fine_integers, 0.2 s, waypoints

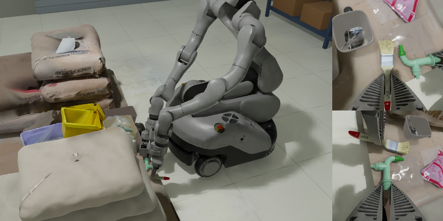R 513 76 -9, 30 28 -91, 94 -22 24, 18. L 523 222 -9, 15 -9 -99, -41 -91 2, 14. Camera 910 1481 1320, -29 -77 -56, -94 35 0
51285,7614,-931,-23500,-19427,-6464,1840,52294,22191,-854,30072,-6461,2529,1399

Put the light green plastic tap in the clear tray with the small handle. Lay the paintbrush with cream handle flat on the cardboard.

51250,7643,-947,-23491,-19426,-6421,0,52124,21478,-1036,30086,-6038,2422,0
